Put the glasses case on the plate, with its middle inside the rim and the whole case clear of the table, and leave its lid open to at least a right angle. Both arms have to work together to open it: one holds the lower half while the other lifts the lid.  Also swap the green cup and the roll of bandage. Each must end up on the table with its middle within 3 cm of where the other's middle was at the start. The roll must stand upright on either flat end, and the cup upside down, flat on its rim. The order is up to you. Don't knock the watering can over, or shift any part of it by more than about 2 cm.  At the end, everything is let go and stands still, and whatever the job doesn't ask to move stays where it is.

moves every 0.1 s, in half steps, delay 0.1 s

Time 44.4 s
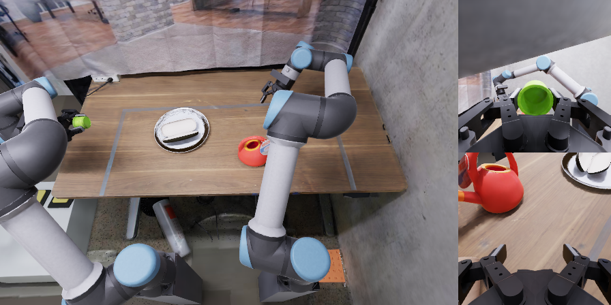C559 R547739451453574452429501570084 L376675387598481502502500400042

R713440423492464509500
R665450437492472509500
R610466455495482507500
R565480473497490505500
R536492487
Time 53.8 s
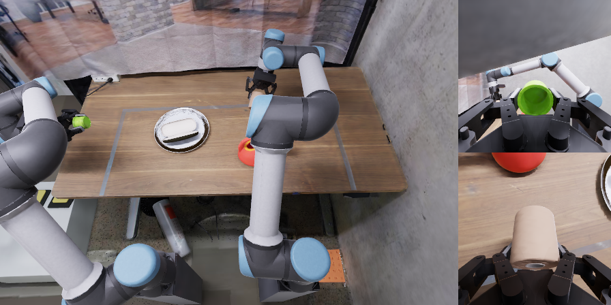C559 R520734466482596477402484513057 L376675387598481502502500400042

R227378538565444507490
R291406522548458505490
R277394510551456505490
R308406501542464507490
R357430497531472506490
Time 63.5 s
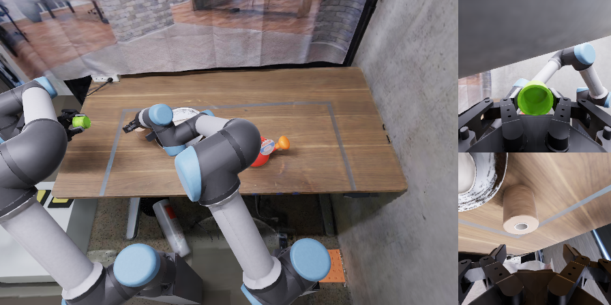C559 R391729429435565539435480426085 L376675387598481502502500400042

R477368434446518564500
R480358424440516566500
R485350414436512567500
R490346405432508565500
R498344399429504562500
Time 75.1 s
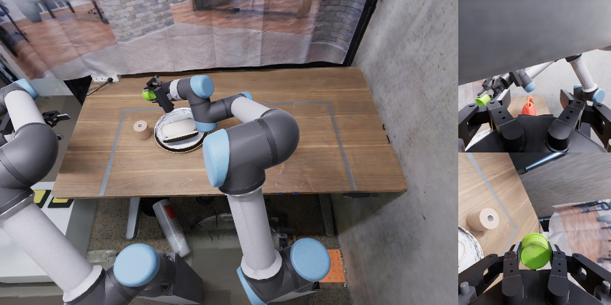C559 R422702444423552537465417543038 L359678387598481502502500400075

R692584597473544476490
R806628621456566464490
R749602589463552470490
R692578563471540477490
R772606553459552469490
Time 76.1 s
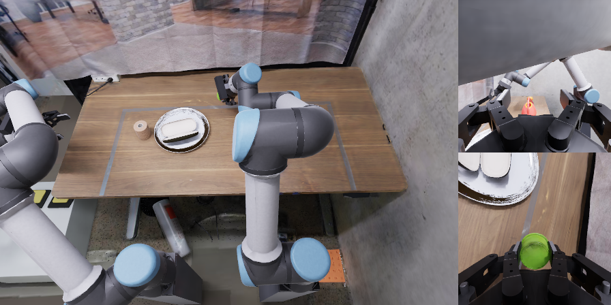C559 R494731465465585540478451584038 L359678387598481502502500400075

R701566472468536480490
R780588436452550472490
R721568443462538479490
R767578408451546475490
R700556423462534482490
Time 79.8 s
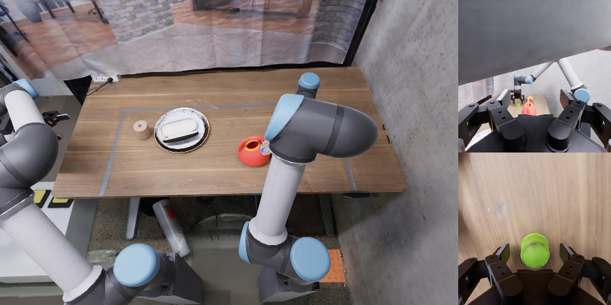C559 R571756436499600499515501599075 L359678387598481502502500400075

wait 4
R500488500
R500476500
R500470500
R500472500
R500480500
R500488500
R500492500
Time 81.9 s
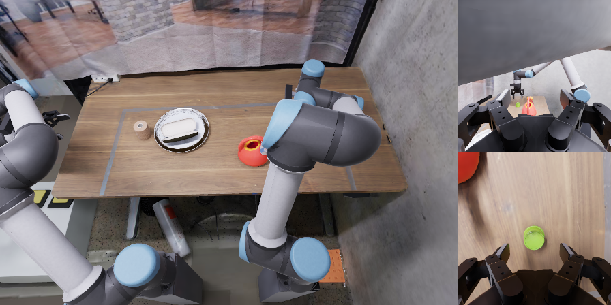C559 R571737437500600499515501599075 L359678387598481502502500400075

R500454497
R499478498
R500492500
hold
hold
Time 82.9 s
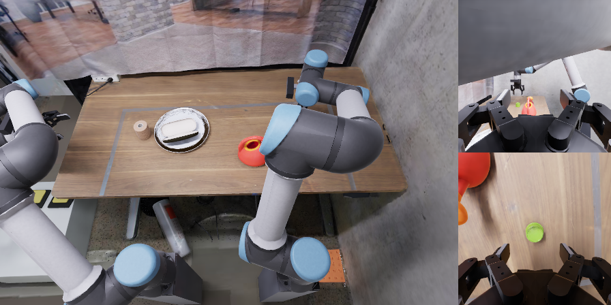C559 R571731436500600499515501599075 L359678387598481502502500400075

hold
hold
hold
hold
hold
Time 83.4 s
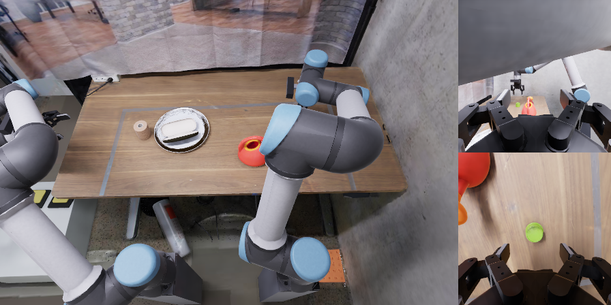C559 R571731437500600499515501599075 L359678387598481502502500400075

hold
hold
hold
hold
hold
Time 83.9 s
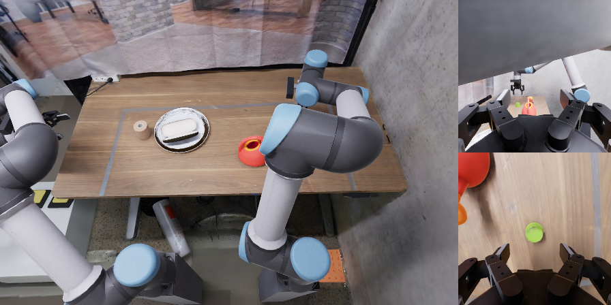C559 R571731437500600499515501599075 L359678387598481502502500400075

done
